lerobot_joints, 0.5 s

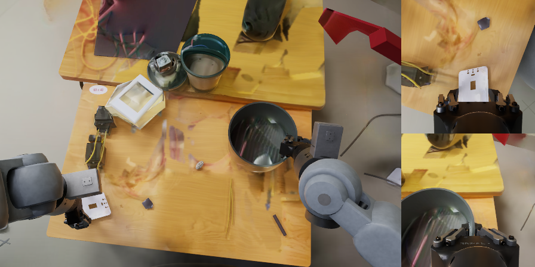R joints -27 41 -30 102 103 -27 62, 554 -231 58, 56 -4 -83, -11 -99 -2, 10. L joints -51 -63 136 -104 -79 22 14, 393 252 20, 0 -1 -100, -98 -22 0, 61. Camera 299 0 850, 32 -2 -95, 0 -100 2
{"right_j1.pos": -27.2, "right_j2.pos": 41.1, "right_j3.pos": -29.6, "right_j4.pos": 102.5, "right_j5.pos": 103.5, "right_j6.pos": -27.3, "right_j7.pos": 61.9, "right_grip.pos": 10, "left_j1.pos": -50.9, "left_j2.pos": -62.6, "left_j3.pos": 136.1, "left_j4.pos": -103.8, "left_j5.pos": -78.6, "left_j6.pos": 21.6, "left_j7.pos": 14.1, "left_grip.pos": 60}

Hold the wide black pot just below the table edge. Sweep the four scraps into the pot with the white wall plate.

{"right_j1.pos": -29.1, "right_j2.pos": 22.4, "right_j3.pos": -27.3, "right_j4.pos": 104.1, "right_j5.pos": 104.4, "right_j6.pos": -28.4, "right_j7.pos": 43.2, "right_grip.pos": 0, "left_j1.pos": -56.8, "left_j2.pos": -57.5, "left_j3.pos": 136.1, "left_j4.pos": -105.8, "left_j5.pos": -74.9, "left_j6.pos": 13.2, "left_j7.pos": 19.1, "left_grip.pos": 40}
